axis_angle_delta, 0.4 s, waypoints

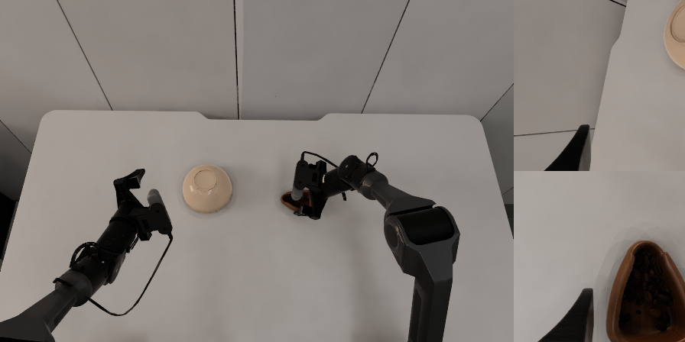R 412 -128 55, 8 48 -87, 98 -19 -1, 87. L 372 236 202, 84 -18 -50, -53 -21 -82, 88. Camera 24 14 1043, 42 -3 -91, -2 -100 2

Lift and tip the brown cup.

right position: 0.3 2.0 -3.1; rotation: 0.90 -0.02 0.44 0.3; gripper: 8.8
left position: 0.1 0.0 0.1; rotation: -0.06 -0.07 1.00 0.1; gripper: 8.8
